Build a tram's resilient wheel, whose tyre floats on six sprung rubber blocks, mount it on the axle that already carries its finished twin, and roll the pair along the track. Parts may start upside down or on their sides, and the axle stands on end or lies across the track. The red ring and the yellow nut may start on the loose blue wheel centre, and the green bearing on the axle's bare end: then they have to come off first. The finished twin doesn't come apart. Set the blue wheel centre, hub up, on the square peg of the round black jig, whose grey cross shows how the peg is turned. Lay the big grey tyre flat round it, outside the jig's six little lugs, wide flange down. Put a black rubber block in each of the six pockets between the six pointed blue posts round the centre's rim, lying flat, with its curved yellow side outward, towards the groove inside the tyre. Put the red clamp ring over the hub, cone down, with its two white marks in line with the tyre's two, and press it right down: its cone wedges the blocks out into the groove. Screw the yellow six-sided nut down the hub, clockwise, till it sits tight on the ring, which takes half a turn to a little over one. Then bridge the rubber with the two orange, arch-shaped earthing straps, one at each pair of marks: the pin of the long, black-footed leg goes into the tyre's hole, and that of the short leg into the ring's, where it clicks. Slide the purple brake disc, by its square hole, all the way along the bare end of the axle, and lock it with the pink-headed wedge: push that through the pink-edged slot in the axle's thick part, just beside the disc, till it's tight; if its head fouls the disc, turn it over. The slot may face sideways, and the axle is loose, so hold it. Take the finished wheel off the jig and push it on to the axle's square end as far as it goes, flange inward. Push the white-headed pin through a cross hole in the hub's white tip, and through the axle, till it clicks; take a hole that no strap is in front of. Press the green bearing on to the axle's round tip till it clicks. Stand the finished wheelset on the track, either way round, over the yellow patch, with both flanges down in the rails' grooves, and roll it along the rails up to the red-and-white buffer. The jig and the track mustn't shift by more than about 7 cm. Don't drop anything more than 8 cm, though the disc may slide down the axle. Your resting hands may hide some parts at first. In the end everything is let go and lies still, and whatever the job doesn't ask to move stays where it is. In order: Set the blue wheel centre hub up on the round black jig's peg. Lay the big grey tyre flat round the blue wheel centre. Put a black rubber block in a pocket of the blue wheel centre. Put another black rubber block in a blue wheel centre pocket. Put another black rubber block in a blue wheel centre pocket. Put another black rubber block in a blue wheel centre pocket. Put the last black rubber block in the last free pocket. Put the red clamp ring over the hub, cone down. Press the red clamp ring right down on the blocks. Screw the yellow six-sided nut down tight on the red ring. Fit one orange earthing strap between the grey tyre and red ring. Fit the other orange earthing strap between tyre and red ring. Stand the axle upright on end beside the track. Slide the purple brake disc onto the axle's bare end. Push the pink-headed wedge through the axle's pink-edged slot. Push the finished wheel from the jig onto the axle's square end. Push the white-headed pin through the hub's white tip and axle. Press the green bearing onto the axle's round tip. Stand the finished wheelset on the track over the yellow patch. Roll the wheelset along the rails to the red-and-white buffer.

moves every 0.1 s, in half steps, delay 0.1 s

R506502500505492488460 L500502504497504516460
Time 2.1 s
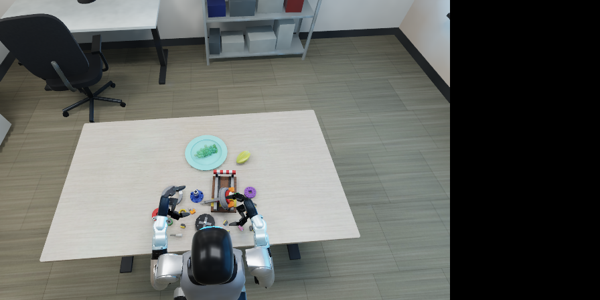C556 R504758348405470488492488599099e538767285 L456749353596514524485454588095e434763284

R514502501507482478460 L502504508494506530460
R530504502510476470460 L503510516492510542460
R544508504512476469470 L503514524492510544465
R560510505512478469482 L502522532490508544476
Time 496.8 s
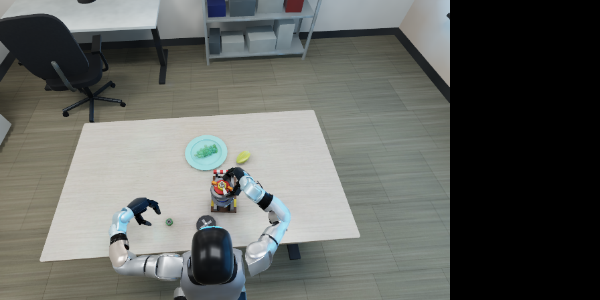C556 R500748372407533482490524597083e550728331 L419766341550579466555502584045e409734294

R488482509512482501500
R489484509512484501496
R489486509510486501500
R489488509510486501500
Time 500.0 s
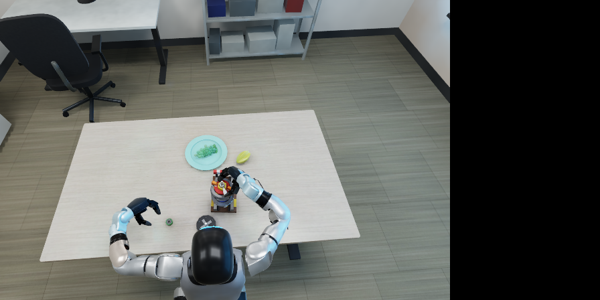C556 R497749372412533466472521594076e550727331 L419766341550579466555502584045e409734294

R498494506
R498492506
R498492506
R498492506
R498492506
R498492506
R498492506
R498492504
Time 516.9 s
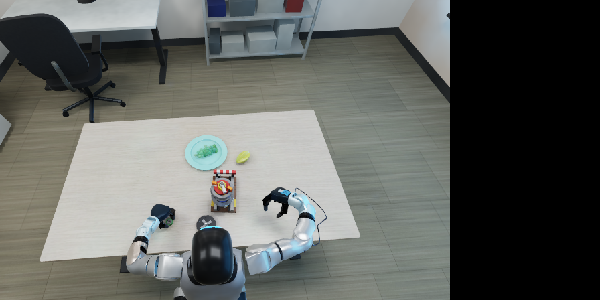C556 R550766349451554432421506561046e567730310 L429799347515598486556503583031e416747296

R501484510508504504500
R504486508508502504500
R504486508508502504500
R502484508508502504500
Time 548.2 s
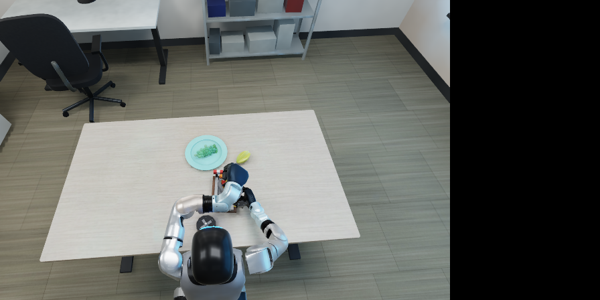C556 R506777372413451505498512599032e550754314 L504730366462587532565501576035e462714334

R512500499497500486489 L488500503497500486490
R522500497493498472490 L474502505495498472490
R526502495492496462490 L468506504494496462490
R524502493492494462490 L466510504492496462490
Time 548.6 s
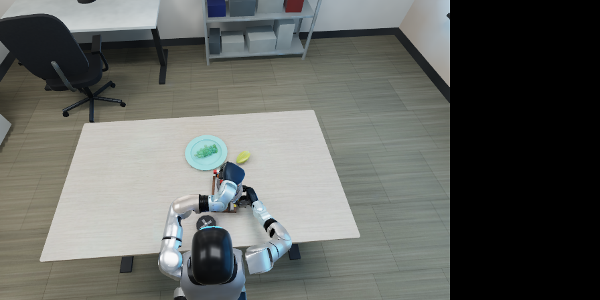C556 R509777372408461505499515599032e554751314 L501731367470591530564495577035e458716334

R524500493492496462490 L470512502492498460490
R524500495492496462490 L472514503492498460490
R524500495492496462490 L472516501492498460490
R524498495492496462490 L472518501492498460490
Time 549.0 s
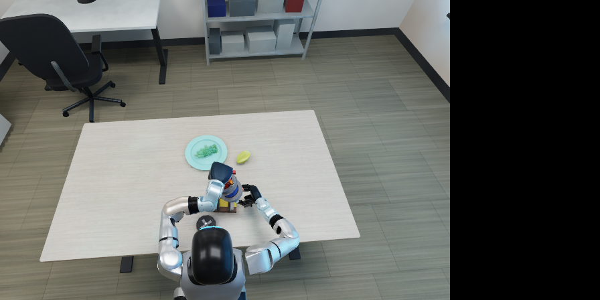C556 R514776371401484503500519598032e559743315 L494733369492597525558484580035e449723334

R526498495492496460490 L474520501494500458490
R526498497492496460490 L476522501494500458490
R526496497492496460490 L476524499494500458490
R526496497492496460490 L478526499494500458490
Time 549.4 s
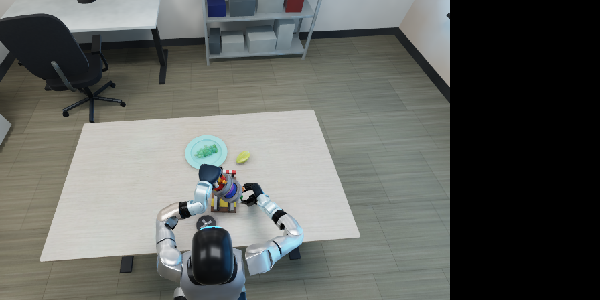C556 R518774371400509500502524597032e562736316 L488738370516597520550475583035e442733330

R524496499492496460490 L480528499496500458490
R524494501494498460490 L480528499496500458490
R524494501494498458490 L482530499496500458490
R526494501492498458490 L484532497496500458490
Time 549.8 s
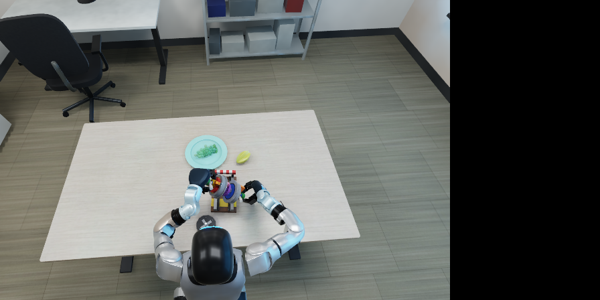C556 R521772370405532496505527596032e562731319 L483745370538591516540468586035e437744323

R526496501492498458490 L486536497496500458490
R524496501492500458490 L486538497496500458490
R522498503492500456490 L488542497496500458490
R522496505492500456490 L488542499498498456490
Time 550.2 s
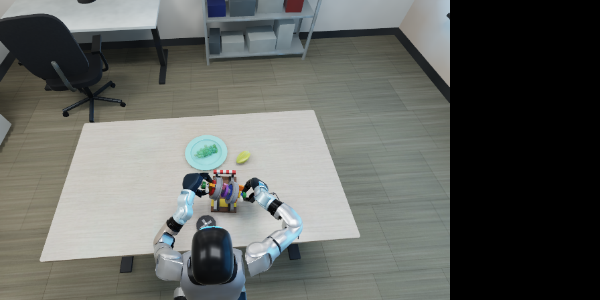C556 R523770371416553491508529595032e559727323 L479753370559580514529463588035e436753314

R522498505492500456490 L492544498498498456490
R522498503492500456490 L494544498496500456490
R520498505492502456490 L494544496496500456490
R518498505492502458490 L498542496498498460490
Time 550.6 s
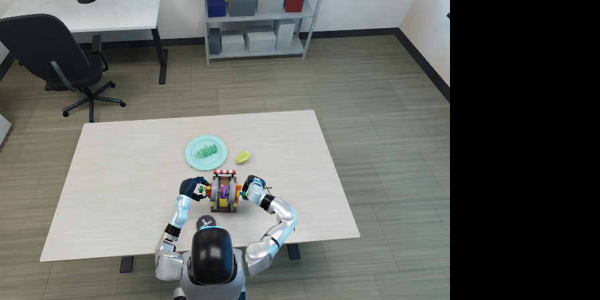C556 R522768371432571485511530595032e554724329 L476762371576564513517461591035e437758307

R518500505494504468490 L500530494500498468490
R520510505497506480490 L502522496501500478490
R518518505499508486490 L502518496503500486490
R516518507501508490490 L502516494503500488490
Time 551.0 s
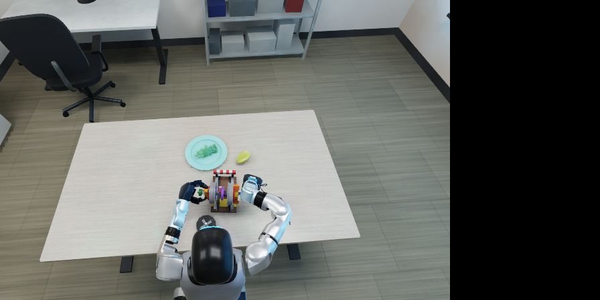C556 R522768371443580481513531594032e549722332 L475769371584553513510462592035e439760304

R516516507501508490490 L502512494503500490490
R518514507501508490490 L504510494503502490490
R518514507503508490490 L504510494503500490490
R520514507503508490490 L506510494503500490490
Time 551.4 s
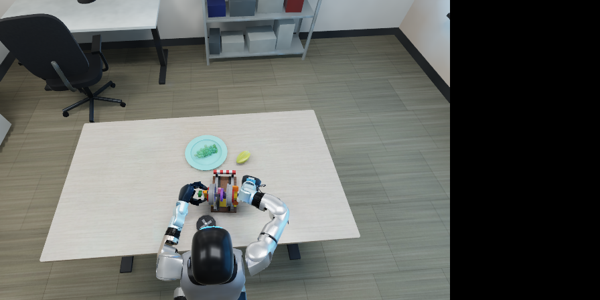C556 R521771371445581480513532594032e547724333 L474773371585551513509461592035e439761304

R520512509503508490490 L506506496503500490490
R520506509502508492490 L504502496503502490490
R520502509502508492490 L506496496502502492490
R520500509502508494490 L506492494502500492490
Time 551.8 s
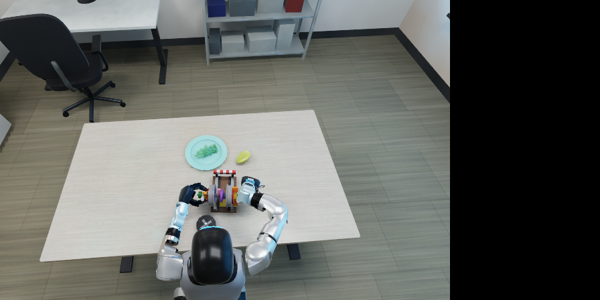C556 R520773371446582480514532594032e547725333 L474775371586550513509461592035e439761304

R520500509502508494490 L506492494502500494490
R520498507502508494490 L506490494502500494490
R522498507502508494490 L508490494502502494490
R520498507502508494490 L508492494502502494490
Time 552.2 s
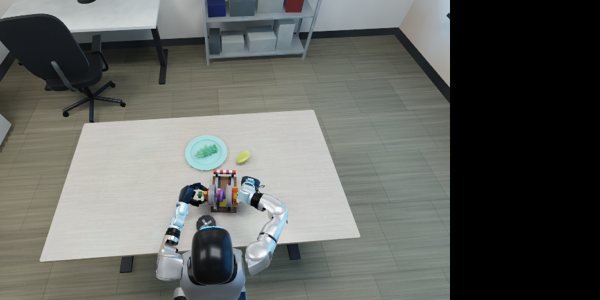C556 R520773371446582480513532594032e547725333 L474775371586550513508462592035e440761304

R520498507502508494490 L508492494502502494490
R522498507502508492490 L506492494502502494490
R522498507502508492490 L506492494502502494490
R520498507502508494490 L508492494502502494490
R520498507502508494490 L506492494502502494490
R520498507502508494490 L506492494502502494490
R525508511502506496490 L512496495502500496490
R529516514502504498490 L516500493502498498490
R531520514504502498490 L518504493504496500490
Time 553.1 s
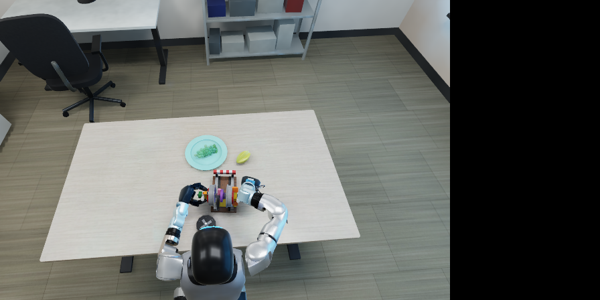C556 R521774372445581479513533594032e547725333 L474776371586550513508462592035e440761304

R528514509 L516500493
R528510509502504496490 L516498493
R528512509502504498490 L516498493502498498490
R528516509 L518500491
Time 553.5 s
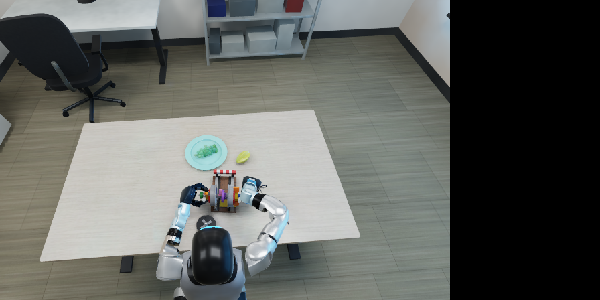C556 R522776373444580479510532594032e548726333 L475777371584552516507461592035e441761304

R528516509502504498490 L518502491502498500490
R528512509 L516500493
R524508509 L514496493
R522504507502506496490 L512494493
